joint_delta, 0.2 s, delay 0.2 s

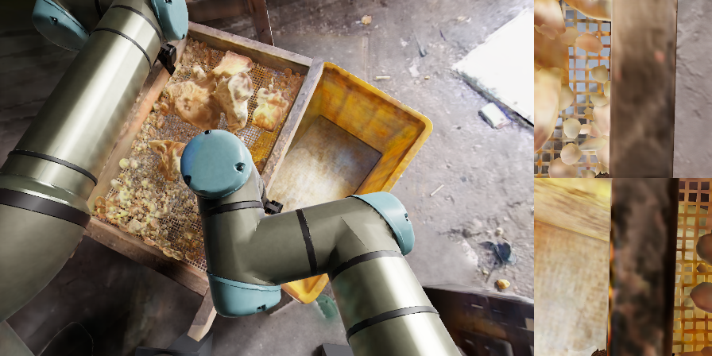R joints 105 -84 113 -121 -92 36, 439 25 407, 2 -2 -100, 33 94 -1, 29. L joints 86 -45 55 -102 -91 16, 799 297 409, 2 -2 -100, 34 94 -1, 28. Camera 353 -44 967, 25 8 -96, 7 -100 -6

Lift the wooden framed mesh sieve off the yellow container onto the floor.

R609576428499498576471 L589498520481500555472
